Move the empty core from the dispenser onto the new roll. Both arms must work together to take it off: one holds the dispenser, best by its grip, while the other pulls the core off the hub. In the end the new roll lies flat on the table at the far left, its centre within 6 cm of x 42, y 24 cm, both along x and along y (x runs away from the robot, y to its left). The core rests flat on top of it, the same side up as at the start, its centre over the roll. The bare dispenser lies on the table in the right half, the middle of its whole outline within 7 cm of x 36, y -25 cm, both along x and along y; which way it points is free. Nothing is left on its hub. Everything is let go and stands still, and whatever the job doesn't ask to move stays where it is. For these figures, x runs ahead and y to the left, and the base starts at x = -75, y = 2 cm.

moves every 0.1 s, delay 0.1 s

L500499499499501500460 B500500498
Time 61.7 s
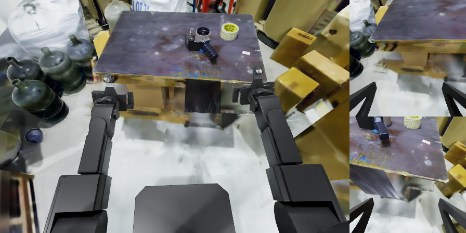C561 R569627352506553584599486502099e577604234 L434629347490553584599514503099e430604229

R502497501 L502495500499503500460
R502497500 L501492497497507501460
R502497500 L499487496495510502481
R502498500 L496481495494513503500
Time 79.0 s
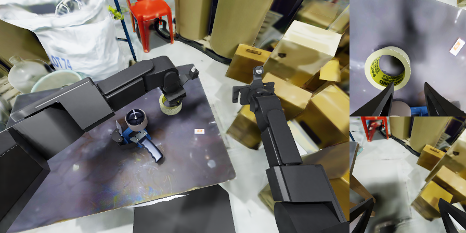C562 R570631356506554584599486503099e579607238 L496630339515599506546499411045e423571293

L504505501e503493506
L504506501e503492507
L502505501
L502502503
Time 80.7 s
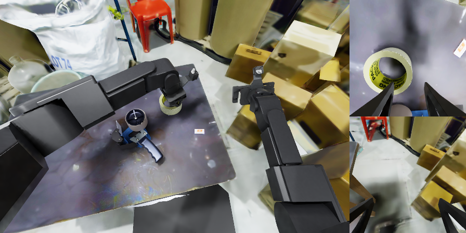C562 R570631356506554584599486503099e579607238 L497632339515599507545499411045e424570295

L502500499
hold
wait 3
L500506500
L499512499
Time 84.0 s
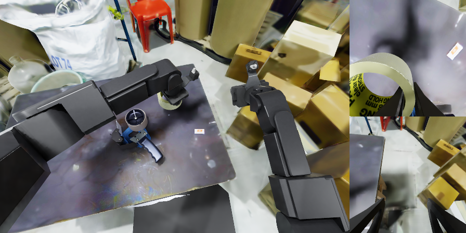C562 R556620344493565576598488519065e579607234 L497629336515599506555497417014e423571293

R476500476496493500500 L461474516504496501490
R474500476495493500500 L465484510502497500490
R472500475495493501500 L462490510502496500490
R472500476496493501500 L459490511502495499490
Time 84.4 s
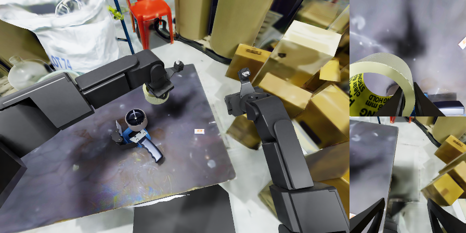C562 R549620335488570570595489527065e579607229 L483624339512599508561499420014e412565292

R470500475495492502500 L458488512502494499490e469478493
R470501475495492502500 L459488512502494499490e471477493
R471500475496493501500 L456489512503496502490
R471501474495493501500 L459488513503495500490
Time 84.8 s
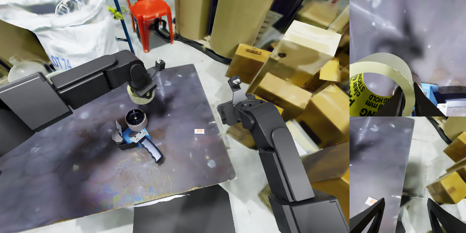C562 R542621327482574565593491536065e579607225 L470625340513599508566498425014e404561289

R471501474495493502500 L459488513502495500490
R472500475495493502500 L457488514502494500490
R472500474495493501500 L455487516503493499490
R471499475495493502500 L454487516503492500490
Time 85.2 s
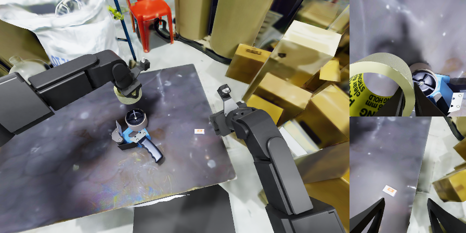C562 R532622317477579557589494545065e577608221 L456624341512599509569498427014e396557284

R471500474495492502500 L453488515502492500490
R472500475496493501500 L457489514502493499490
R474500476496494501500 L459489515503493500490
R480499483497495502500 L468488513503494500490
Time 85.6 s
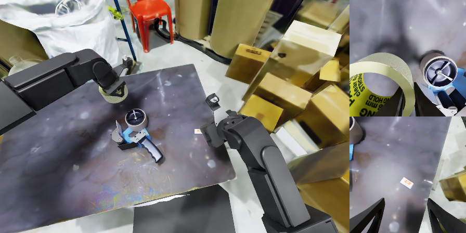C562 R524622308472582550586498552065e575608218 L443624343512599510573498431014e390554280

R485503490498496502500 L474488511502496500490
R487508494498498501500 L478488511502496499490
R486511493498498500500 L476487512503495500490
R487512493497498500500 L476486512503496500490
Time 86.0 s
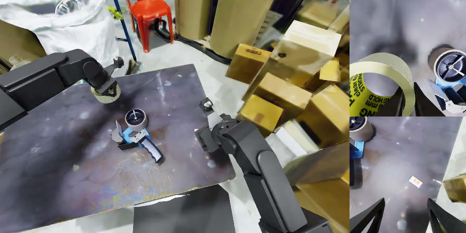C562 R519623304469583547583500555065e573608217 L435625344511599510576498435014e388552278

R489511493497498501500 L480486511503497500490
R491509494 L483486511503496499490
R492510496 L485485511503497499490
R493511497e502500502 L484485511503497500490
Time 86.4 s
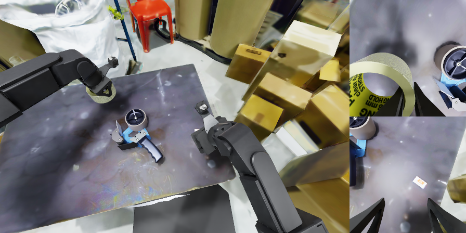C562 R517625303468583546583501556065e571608216 L430625344511599510577498436014e386551277

R494511499e502500503 L483485512503497500490
R495509499 L485485512503497500490
R498507499 L487484512503497500490
R499505498 L490484510503497499490
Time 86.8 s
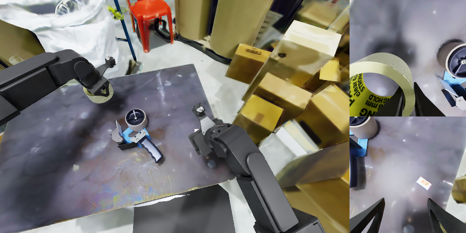C562 R515628303467583544583502556065e571608216 L428626345510599510577498437014e386551276

R499503498 L492484510504498499490
R499503498 L491484510504498499490
R499503498 L492485509503498500490
R499503498 L492485509503498500490
